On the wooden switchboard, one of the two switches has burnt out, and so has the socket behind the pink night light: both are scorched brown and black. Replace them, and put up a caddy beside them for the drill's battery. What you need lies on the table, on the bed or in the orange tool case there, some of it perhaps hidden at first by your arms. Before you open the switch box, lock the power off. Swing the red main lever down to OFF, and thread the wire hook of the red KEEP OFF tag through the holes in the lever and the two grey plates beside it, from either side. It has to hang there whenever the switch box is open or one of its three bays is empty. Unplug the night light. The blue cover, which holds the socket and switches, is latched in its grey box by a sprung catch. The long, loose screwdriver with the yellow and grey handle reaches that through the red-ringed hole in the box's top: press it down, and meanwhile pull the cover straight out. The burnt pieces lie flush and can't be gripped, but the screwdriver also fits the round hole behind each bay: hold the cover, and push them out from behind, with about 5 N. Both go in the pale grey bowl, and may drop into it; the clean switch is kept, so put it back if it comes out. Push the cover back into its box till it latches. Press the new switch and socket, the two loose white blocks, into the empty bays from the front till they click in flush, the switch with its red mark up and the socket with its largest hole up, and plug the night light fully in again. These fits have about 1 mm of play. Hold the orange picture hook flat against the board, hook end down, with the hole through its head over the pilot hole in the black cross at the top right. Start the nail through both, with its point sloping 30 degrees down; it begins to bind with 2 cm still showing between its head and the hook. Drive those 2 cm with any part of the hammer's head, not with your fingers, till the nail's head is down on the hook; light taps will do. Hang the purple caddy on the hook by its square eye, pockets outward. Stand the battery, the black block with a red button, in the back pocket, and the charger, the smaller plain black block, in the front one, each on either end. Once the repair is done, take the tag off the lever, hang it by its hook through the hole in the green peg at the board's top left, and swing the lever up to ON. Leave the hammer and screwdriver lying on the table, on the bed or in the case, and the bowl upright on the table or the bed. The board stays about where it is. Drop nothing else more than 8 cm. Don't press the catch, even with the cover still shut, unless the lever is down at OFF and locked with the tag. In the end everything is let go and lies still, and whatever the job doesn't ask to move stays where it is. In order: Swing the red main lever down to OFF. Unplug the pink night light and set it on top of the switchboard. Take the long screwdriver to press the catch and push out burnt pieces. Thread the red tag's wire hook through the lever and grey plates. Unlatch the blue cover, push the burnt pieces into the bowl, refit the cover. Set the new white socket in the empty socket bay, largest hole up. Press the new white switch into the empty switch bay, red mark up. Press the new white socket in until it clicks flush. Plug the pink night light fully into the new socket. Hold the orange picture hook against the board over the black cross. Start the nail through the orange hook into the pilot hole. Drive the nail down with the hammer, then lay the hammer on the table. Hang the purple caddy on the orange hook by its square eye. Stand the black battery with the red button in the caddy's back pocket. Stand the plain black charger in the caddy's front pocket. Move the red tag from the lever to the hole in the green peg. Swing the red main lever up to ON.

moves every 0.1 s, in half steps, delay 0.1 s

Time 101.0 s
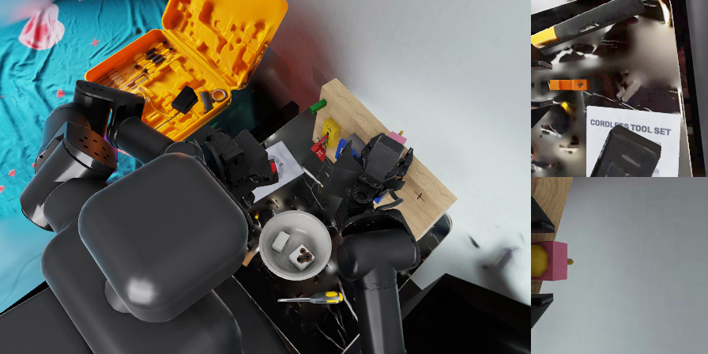C563 R569706378554526580583500444057e545711251 L484754360510598486582500557028e405699388

hold
hold
R500500500500500500460
R500500500500500500460
R500500500500500500460
